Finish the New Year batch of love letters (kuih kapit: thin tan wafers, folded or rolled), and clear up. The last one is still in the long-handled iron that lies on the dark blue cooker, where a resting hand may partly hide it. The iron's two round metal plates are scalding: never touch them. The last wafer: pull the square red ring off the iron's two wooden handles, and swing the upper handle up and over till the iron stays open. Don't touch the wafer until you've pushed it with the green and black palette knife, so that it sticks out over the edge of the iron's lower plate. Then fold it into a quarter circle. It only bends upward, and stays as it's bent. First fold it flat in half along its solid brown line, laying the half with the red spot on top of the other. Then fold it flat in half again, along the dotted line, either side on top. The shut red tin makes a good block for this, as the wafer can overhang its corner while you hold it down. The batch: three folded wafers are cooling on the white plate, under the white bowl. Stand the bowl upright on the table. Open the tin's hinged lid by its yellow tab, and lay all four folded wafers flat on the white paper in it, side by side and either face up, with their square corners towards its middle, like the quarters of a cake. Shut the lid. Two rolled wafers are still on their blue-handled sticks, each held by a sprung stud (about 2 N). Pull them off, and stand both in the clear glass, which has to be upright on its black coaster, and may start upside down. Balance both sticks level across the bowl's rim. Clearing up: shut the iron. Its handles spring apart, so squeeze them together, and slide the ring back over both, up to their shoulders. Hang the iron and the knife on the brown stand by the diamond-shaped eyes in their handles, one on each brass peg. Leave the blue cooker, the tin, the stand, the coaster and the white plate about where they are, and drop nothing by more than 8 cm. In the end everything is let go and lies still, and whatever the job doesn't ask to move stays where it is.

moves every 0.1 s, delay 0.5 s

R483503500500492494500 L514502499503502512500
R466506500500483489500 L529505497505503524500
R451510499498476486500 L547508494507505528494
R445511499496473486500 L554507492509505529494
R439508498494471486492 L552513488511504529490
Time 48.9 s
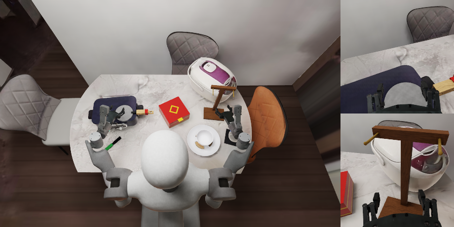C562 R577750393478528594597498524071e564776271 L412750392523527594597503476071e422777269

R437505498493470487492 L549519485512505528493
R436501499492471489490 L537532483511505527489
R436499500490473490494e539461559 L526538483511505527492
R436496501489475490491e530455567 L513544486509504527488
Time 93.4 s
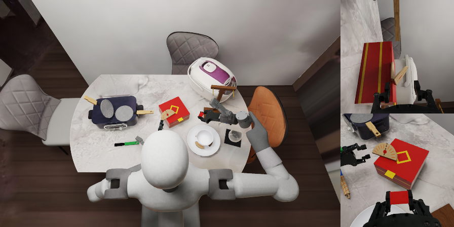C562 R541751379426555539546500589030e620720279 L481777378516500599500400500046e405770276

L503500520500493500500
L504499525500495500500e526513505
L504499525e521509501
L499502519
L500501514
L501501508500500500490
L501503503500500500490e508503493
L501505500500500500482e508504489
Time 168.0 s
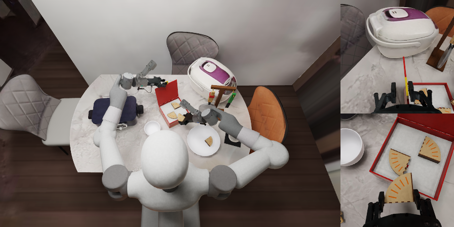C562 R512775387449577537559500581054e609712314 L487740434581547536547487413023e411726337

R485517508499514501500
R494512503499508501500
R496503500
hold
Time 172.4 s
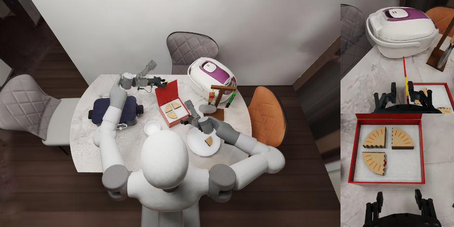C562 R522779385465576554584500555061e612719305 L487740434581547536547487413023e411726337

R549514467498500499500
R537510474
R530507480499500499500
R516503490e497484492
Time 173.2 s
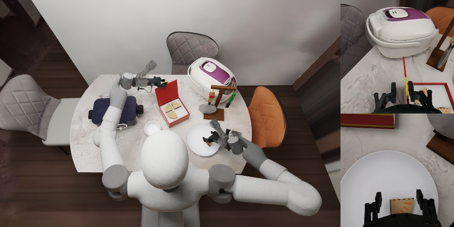C562 R558788359462576552581500559064e620697266 L487740434581547536547487413023e411726337

hold
hold
hold
hold
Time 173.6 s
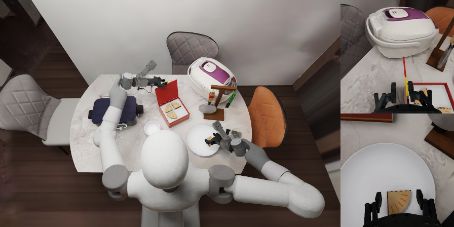C562 R561789357462577552581500559064e620694265 L487740434581547536547487413023e411726337

R500509500
R500517500
R499522498
R499521498
R499517498
R499512498
R499506499500501500484
R499503499500501500484
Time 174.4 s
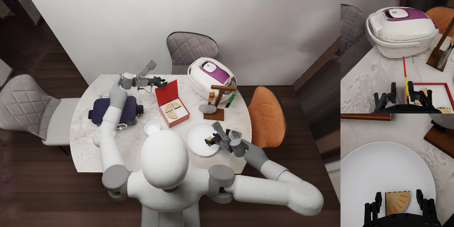C562 R561794358463576553581499558064e620696267 L487740434581547536547487413023e411726337

R498501498500500500489
R498501498
R498501498
R498501498
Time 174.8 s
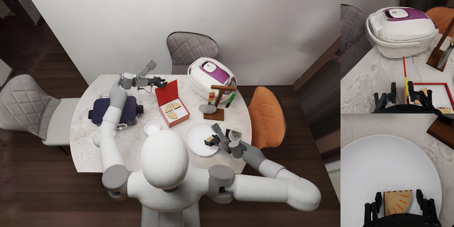C562 R561799358463577553582499558060e621698270 L487740434581547536547487413023e411726337

R498501498499499501506
R498501498
hold
hold
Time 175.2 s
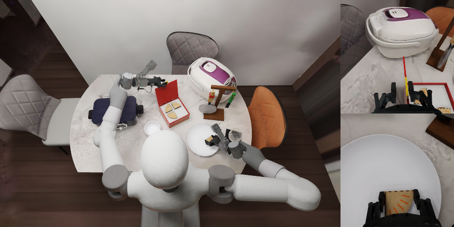C562 R561799358464576553582499557053e621698270 L487740434581547536547487413023e411726337

hold
R498486500
R497472501499500500500
R480466519499500499500
R463471534
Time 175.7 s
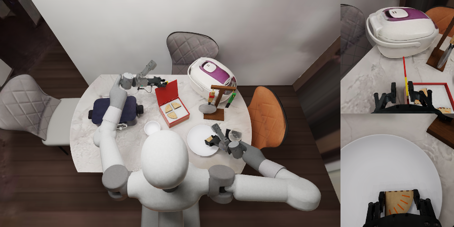C562 R561799358463576553582500558053e621698269 L487740434581547536547487413023e411726337

R451471542
R452474542502500501500
R452475543
R451475543504500501500
R453474543506501501500
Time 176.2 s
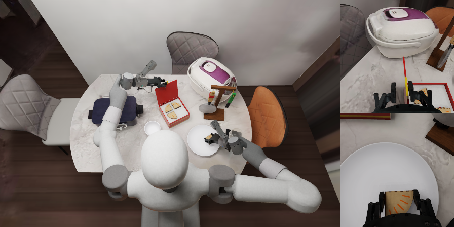C562 R557791361464579549582502557053e621699271 L487740434581547536547487413023e411726337

R454474542505501501500
R455476545505503501500e468532549
R457479547506504502500e463530546
R461490539502504502500
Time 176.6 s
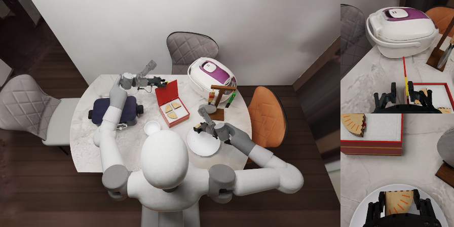C562 R536781380464578551583501556053e618715292 L487740434581547536547487413023e411726337

R469498533498505500500
R480506523497504500500
R490514512497502500500
R498511505
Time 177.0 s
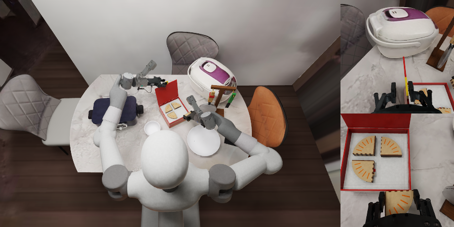C562 R522773395466575557585498553053e609725309 L487740434581547536547487413023e411726337

R499504501
hold
hold
hold
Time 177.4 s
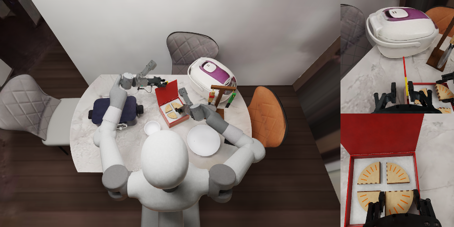C562 R511775407469576557588500548053e597731322 L487740434581547536547487413023e411726337

hold
R499507500
R499514499
R499518498
R500517499
R500513500
R500510500
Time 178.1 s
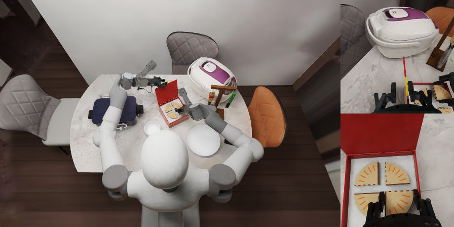C562 R511776408469577557588500548053e596732323 L487740434581547536547487413023e411726337

R500505500500500500514
R500502500500500500506
hold
hold
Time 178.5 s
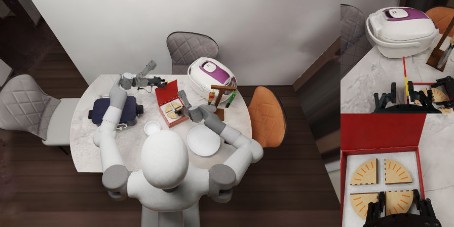C562 R511782407469577556588500548053e595734322 L487740434581547536547487413023e411726337

hold
hold
R500485500
R500470500
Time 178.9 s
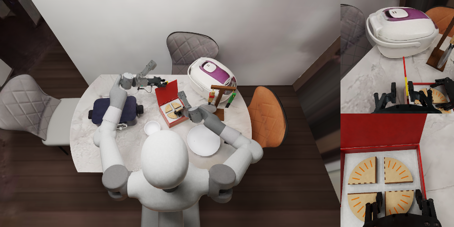C562 R511784407469577556588500548061e595734322 L487740434581547536547487413023e411726337

R498468502498507508500
R496477502494514516500
R492484498490517520500
R488485496489518522500
R483484493488516524500 L502499496502500501500
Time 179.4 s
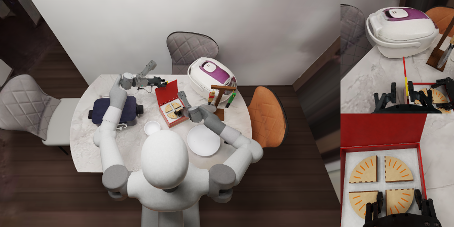C562 R510780407469577555588500548060e595734322 L487740434581547536547487413023e411726337

R481485489487515524500 L505498491504500502500
R482485484486514524495e496522488 L510498481509500505500
R483486479486512525495e497526482 L514498474513500508500
R492491471486510527493 L519502464518501510500
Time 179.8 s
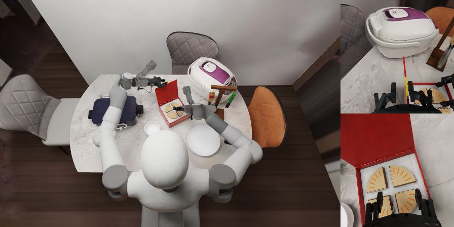C562 R507772407461574555592530524060e595736321 L487740434581547536547487413023e410727336

R501495465486508527495 L523505457521501512500
R523504459488505525494 L526512452522502513500
R537508454491503524500e536503423 L527517451523502513500
R551515457494501518494e529499418 L527526451523502514500e493527475
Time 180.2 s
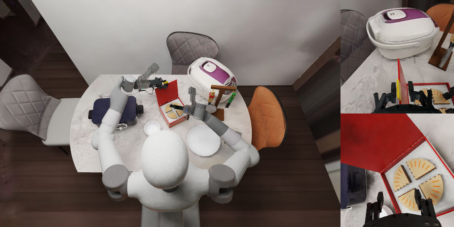C562 R500766402448569551580560501057e595741317 L490739430578547542548498412023e407730334

R552515459497500515500 L527533451523502515500e496526477
R557512466500500511495 L526541455523501514500
R559511467502499508500 L523546458523501514500
R562507471504500504500 L520551463522502514500
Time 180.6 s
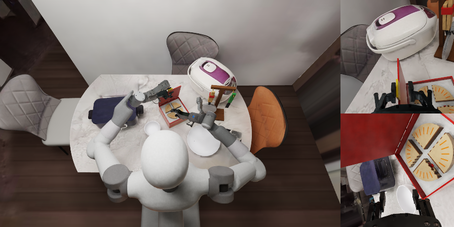C562 R502763387428551546549585483050e603745299 L498740415569544557546535418023e400738325

R562504473505501503500e494492449 L517552468521502514500
R558496476507503500500e484504448 L513555476520501514500
R556489480510506497500 L510555481519501513500
R542487481510507494500 L506550488516501512500
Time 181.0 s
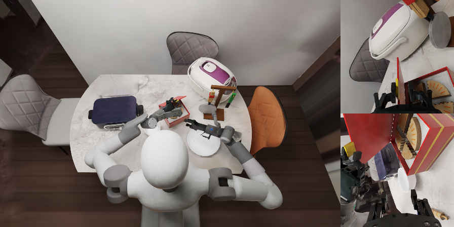C562 R526766370417532545528595485043e612739267 L508753397560530574533575443023e398748316

R530488484508508493500e482494460 L503544492513501510500
R514492490505505495500e495485478 L501530496509500507500e509513492
R504498495 L501522497505500504500e507511492
R499500498 L500511499
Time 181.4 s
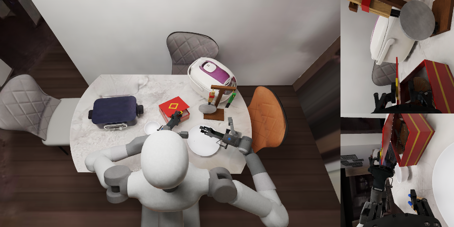C562 R549764360418527550529596496043e610735248 L513772388556514582517595472023e400754311

L499505500
L500502499
L500502499
L500502499
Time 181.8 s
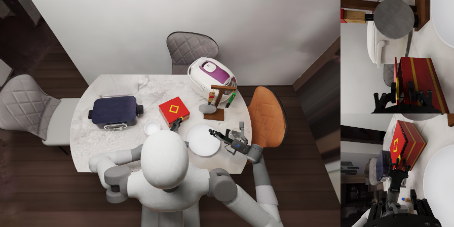C562 R556761356424528558535594500043e604734238 L514783386556507583507599486023e403758309

hold
hold
hold
hold
L492499487
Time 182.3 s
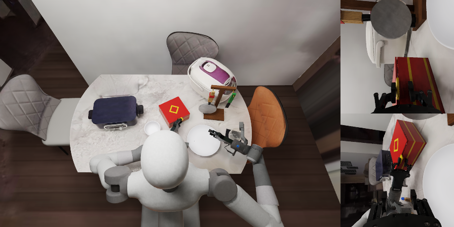C562 R556761355424528558535594500043e605734237 L514785386556507583507599487023e403759308

L483498474
L480500470491503500500
L482500473481505499500
L478496474475507497500
L474495473472509496500
L466496471472509497500
L462495469472509497500
